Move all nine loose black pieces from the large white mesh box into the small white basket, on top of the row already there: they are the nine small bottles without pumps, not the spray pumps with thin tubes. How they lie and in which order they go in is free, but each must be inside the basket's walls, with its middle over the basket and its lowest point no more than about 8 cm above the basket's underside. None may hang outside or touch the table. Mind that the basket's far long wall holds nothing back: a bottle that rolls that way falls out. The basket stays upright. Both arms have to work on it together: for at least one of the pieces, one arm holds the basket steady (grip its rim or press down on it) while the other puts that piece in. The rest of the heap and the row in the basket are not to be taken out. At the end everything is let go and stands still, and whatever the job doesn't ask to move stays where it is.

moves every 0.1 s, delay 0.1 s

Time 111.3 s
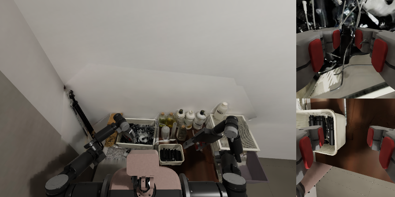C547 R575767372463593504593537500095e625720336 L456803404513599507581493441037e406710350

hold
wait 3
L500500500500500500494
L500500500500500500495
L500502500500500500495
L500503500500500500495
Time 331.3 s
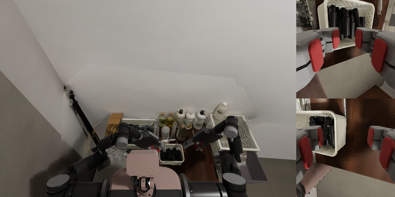C547 R575767372463593504593537499096e625720336 L518763364556583501583444498036e417715345

L500500500500500500506
hold
hold
hold
L500500500500500500506
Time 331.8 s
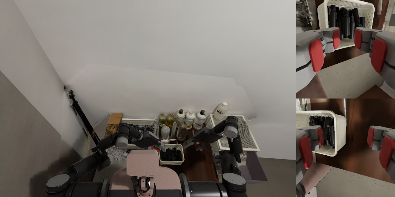C547 R575767372463593504593537499096e625720336 L518763364556583501583444498038e417715345

hold
hold
hold
L500500500500500500505
hold
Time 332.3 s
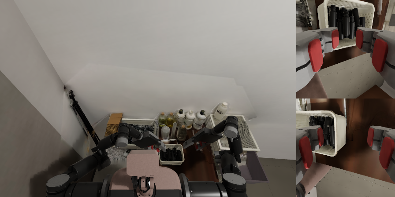C547 R575767372463593504593537499096e625720336 L518763364556583501583444498040e417715345

hold
hold
hold
hold
hold
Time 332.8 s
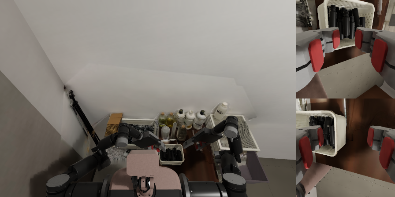C547 R575767372463593504593537499096e625720336 L518762364556583501583444498036e417715345

L500500500500500500507
hold
hold
hold
L500500500500500500507
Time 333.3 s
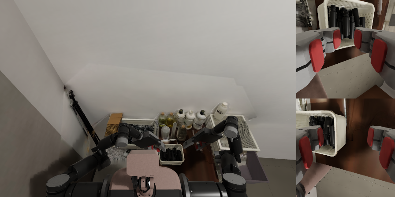C547 R575767372463593504593537499096e625720336 L518762364556583501583444498037e417715345

hold
hold
hold
L500500500500500500505
hold
